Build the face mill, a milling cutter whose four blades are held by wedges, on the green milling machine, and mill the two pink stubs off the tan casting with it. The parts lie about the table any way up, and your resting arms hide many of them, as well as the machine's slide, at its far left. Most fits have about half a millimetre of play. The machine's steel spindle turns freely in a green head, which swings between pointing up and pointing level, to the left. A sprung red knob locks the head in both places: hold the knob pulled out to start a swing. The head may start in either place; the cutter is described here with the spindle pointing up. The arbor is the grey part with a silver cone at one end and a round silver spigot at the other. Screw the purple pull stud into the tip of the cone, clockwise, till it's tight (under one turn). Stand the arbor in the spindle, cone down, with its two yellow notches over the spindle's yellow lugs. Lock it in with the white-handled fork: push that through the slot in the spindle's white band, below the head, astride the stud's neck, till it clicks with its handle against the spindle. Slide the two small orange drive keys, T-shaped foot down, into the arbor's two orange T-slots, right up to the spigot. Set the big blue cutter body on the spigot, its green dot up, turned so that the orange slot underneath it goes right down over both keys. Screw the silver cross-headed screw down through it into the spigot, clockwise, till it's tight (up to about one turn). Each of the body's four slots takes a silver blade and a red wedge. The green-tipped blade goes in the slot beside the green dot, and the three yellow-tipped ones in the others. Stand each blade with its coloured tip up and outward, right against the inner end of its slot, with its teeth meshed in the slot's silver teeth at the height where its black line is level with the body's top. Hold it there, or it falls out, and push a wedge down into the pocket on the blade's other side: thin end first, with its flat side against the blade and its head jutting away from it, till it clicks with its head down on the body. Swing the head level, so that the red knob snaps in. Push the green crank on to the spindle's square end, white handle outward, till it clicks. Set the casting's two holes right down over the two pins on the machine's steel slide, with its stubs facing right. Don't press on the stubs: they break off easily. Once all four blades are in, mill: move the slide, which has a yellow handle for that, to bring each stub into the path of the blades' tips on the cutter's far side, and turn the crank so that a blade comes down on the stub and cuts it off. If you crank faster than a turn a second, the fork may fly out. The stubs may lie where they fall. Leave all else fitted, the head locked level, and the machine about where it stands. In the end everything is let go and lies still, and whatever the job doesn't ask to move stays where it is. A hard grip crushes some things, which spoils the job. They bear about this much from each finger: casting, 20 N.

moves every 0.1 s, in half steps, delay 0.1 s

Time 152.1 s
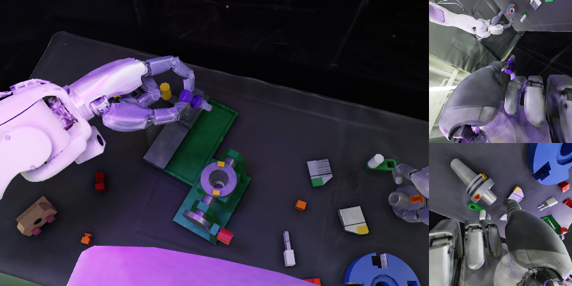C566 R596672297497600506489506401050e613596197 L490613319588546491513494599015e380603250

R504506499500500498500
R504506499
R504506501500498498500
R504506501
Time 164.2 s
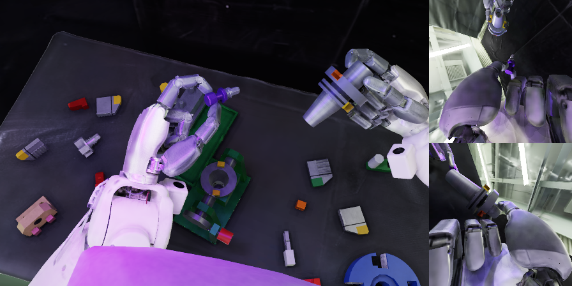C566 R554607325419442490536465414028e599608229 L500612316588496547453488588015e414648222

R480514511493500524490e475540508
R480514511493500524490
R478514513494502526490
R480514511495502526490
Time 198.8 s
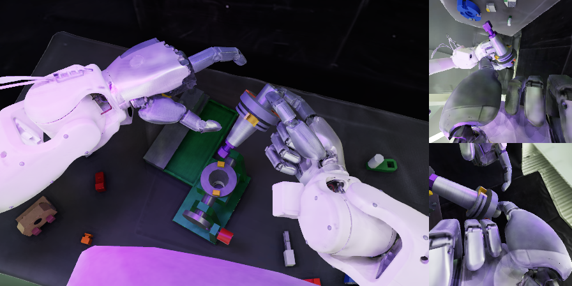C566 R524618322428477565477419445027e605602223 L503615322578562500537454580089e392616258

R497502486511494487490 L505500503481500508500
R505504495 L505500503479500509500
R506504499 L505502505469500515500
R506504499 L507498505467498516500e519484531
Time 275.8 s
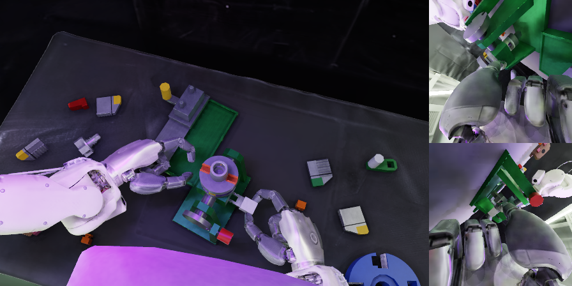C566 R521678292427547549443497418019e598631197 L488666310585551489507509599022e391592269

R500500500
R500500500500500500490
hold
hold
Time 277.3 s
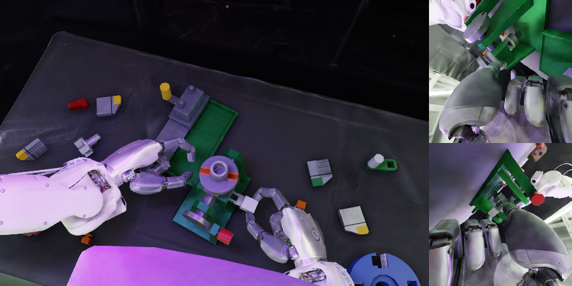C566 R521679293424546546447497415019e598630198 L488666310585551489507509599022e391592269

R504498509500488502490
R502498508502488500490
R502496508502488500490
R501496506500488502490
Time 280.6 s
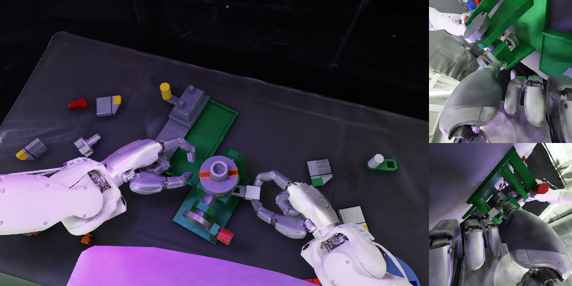C566 R523678299413544523473498404019e598629204 L488666310585551489507509599022e391592269

hold
hold
R500502498
R502502498500498502490
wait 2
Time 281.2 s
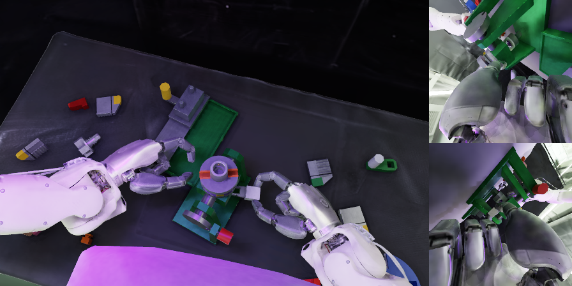C566 R524678299413543523474498403019e598629204 L488666310585551489507509599022e391592269

hold
hold
R502502502
hold
hold
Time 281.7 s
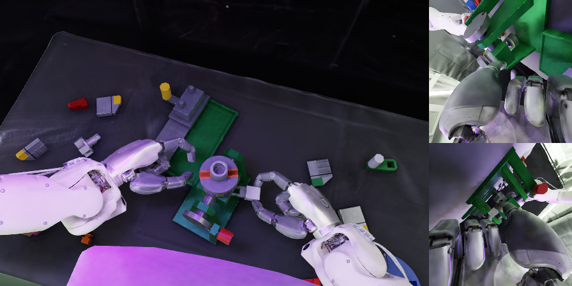C566 R524678299412543522474498403019e598629204 L488666310585551489507509599023e391592269

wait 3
R496502501
R494500501
R494500501
R492500500
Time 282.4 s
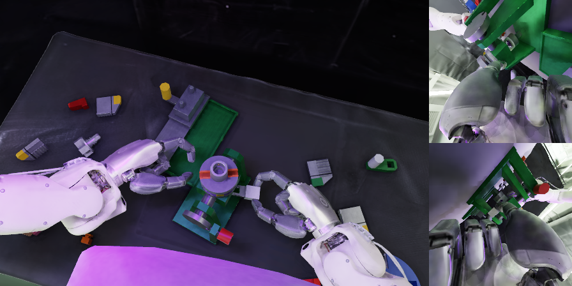C566 R523679299413543523474497404019e598629205 L488666310585551489507509599023e391592269

R490500500
R500500500
R500500500
hold
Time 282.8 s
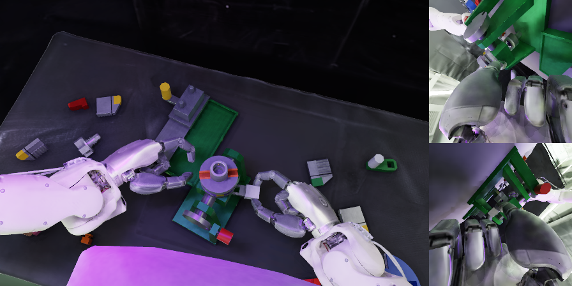C566 R523679300413543523474497404019e598629205 L488666310585551489507509599023e391592269

hold
hold
R499496494
R502494489
R500496492
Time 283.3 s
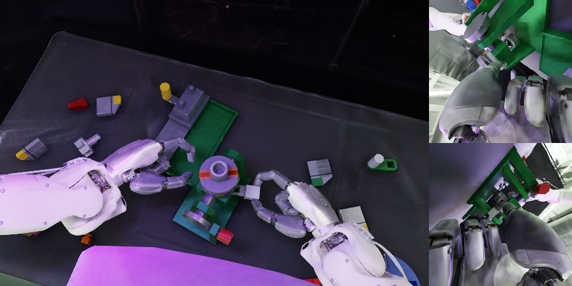C566 R523678299413543523474497404019e598629205 L488666310585551489507509599023e391592269

hold
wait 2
R496500501
R494500501
R494498499
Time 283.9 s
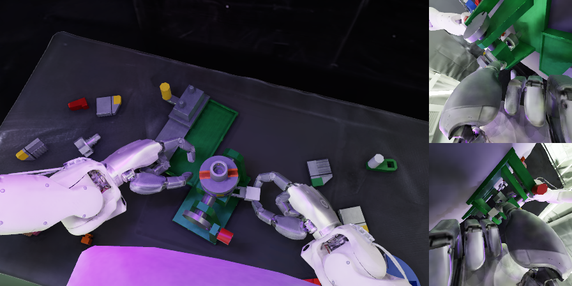C566 R523678299413543523474497404019e598629204 L488666310585551489507509599023e391592269

R492498500
R488498501
R500500500
R500500500500500500490
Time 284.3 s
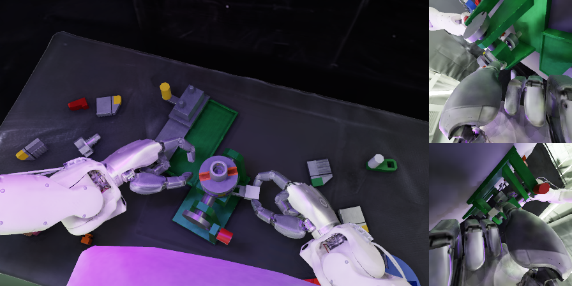C566 R523678299413543523473497404019e598629204 L488666310585551489507509599023e391592269

hold
hold
hold
hold
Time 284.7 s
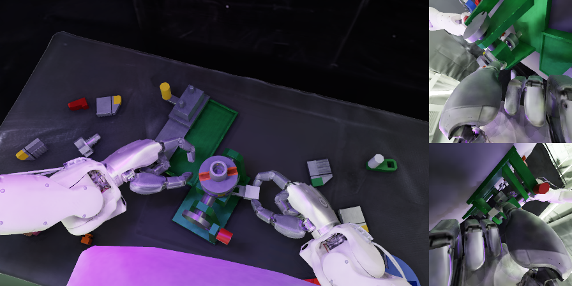C566 R523678299413543523473497404019e598629204 L488666310585551489507509599023e391592269

R499498496
R500494492502498500490
R501496494
hold
hold
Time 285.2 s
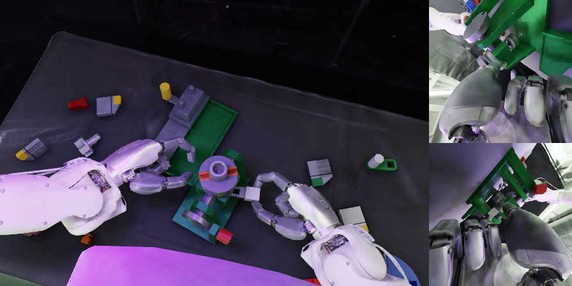C566 R523678298413543523474498404019e599628204 L488666310585551489507509599023e391592269

hold
R498498498
R497498497
R500498498
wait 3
R496498499
R492498500
R492500500
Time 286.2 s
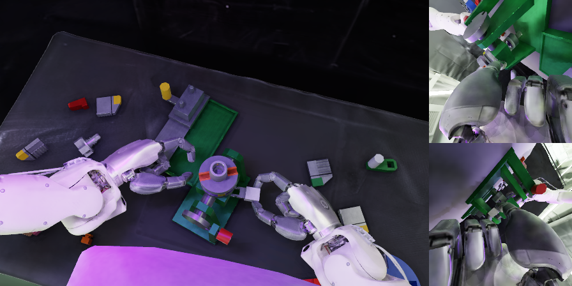C566 R523678298413543523473498404019e599628204 L488666310585551489507509599023e391592269

R500500500
hold
hold
hold
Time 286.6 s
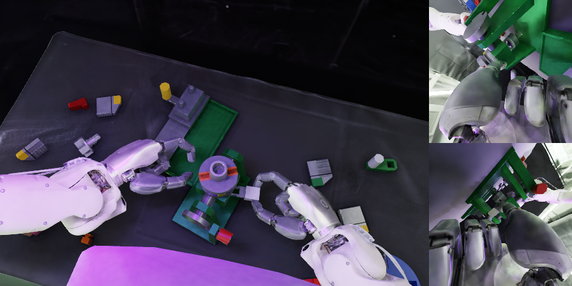C566 R523678298413543523473498404019e598628204 L488666310585551489507509599023e391592269

R500500500
R502502502
hold
hold
hold
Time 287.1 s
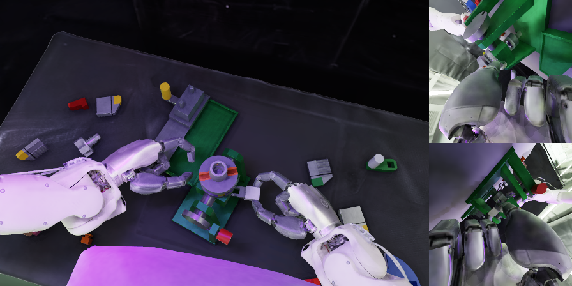C566 R523678298413543523474498403019e599628204 L488666310585551489507509599023e391592268

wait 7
R506498499500502500490 L500490498502498498500
R511498495500504500490 L499478496502496498500
R513498495500504500490 L499472496502496498500
R513498495500504498490 L499472496501496496500
R513498495500504498490 L500474498
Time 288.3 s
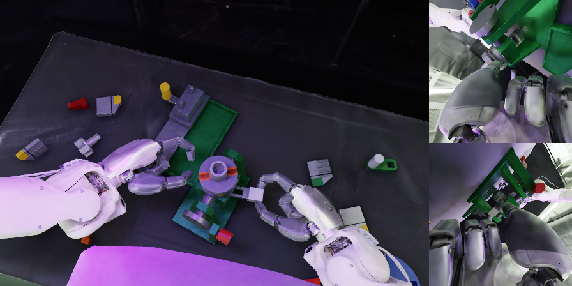C566 R525677298413543524472498404019e599628203 L488662309587549491505508600023e389591267

R513498495500504500490 L500474498501498496500
R513498495500506500490 L499472496503496495500
R509498496 L499480496
R505500495500504500490 L500480498502498498524
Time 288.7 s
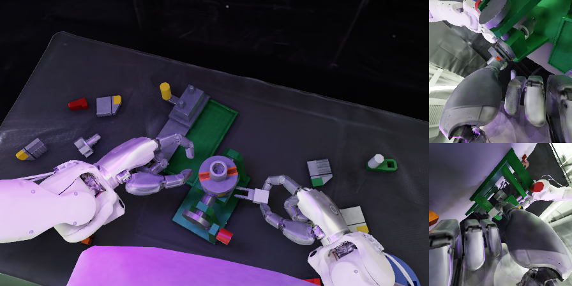C566 R528677297414544527469498405019e601626201 L488656308588547494503507600023e387589265

R503500493500508498490 L501476496501498496524
R501500494500508498490 L499474496501496496512
R500500492500508498490 L499472496501496496500
R500500492500508498490 L499472496501496496500
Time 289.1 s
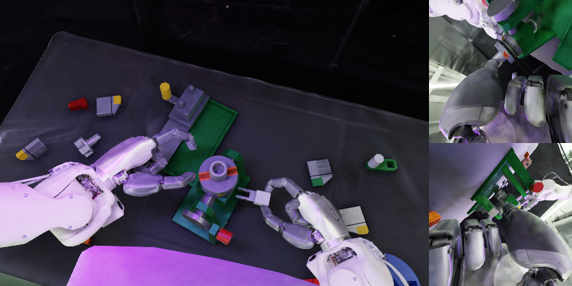C566 R528677295416545531464498407019e601626199 L488651307590544496502506600045e385588263

R500500492500508500490 L499474496501496496500
R500500492500508500490 L499474496502496498500
R501502494500506498490 L500480498502496498500
R500502490500510498490 L502486491504492491500
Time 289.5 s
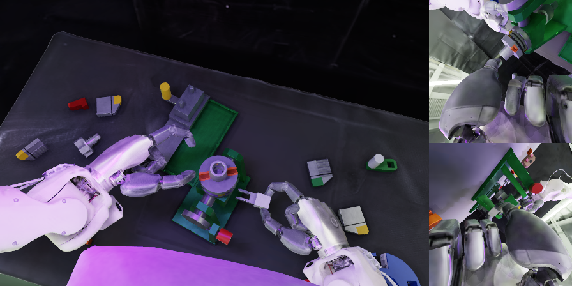C566 R528677294418545536458498409019e602625197 L488645306591542499499505600045e383587261

R499500486498516498490 L503490485505488487500
R498500484498516498490 L502492483504488489500e496522493
R499500486500512498490 L503492485502490489500e496522491
R500500492500506498490 L502506491501492494500
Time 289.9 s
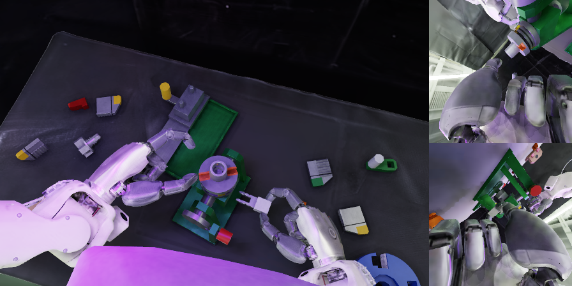C566 R528677291423547544449497414019e602625195 L489643303594534507491502600045e383589260

L507512494501496496500
L507512496
L505508497502498498500
L505508497502496498500e501522496
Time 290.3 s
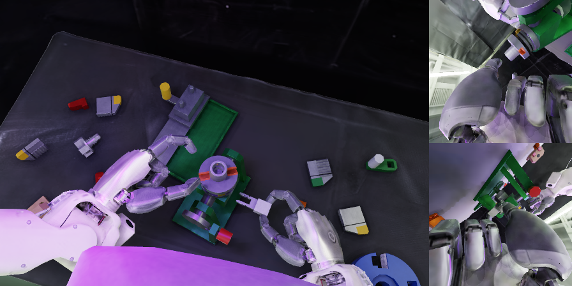C566 R528677290424547545448497415019e602625195 L490645302594531511488502599045e384592261

L505508497e500524492
L503510495500498498500
L503508497
L504506499500498498500
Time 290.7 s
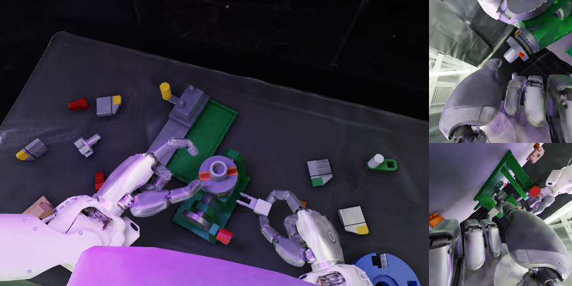C566 R528677290424547545448498415019e602625195 L491646301595529513486501599045e384596260

L504506499
L503506497502498498500e498522490
L503506497e497524486
L501512496498498498500
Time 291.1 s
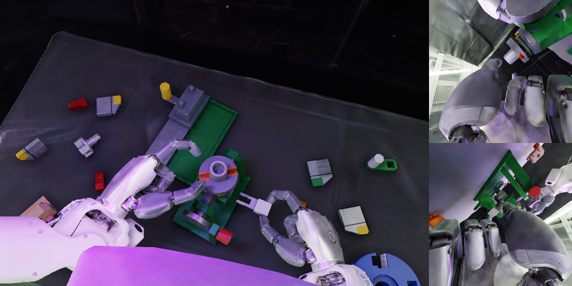C566 R528677290424547545448498415019e602625195 L492647301595528514485501599045e385599260

L503506497500498498500
L504504499
L504506499502498498500
L503506497e499524486
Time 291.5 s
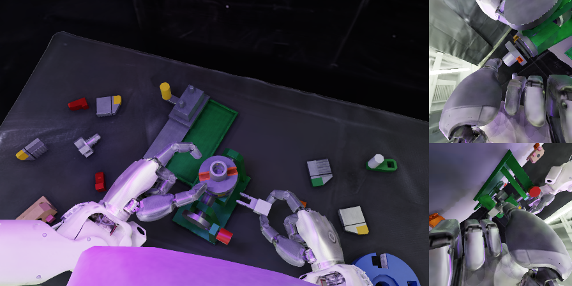C566 R528677290424547545448498415019e602625195 L493648301595527515484501599045e385601260

L502508498
L500504498
hold
hold
